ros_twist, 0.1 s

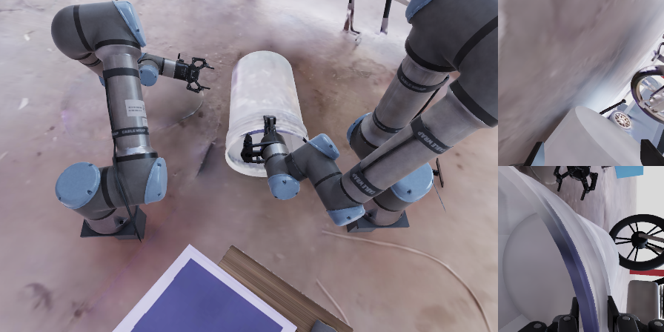R 263 -75 297, 93 6 -37, 37 0 93, 27. L 658 136 85, -1 -94 -35, 64 -27 72, 87. Camera -310 15 1104, 45 -3 -89, -3 -100 1

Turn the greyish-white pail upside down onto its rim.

right_twist: {linear: {x: 0.006, y: -0.004, z: 0.002}, angular: {x: 0.00, y: 0.00, z: 0.00}}
right_gripper: {position: 0.025}
left_twist: {linear: {x: 0.000, y: 0.004, z: -0.002}, angular: {x: 0.00, y: 0.00, z: 0.00}}
left_gripper: {position: 0.087}
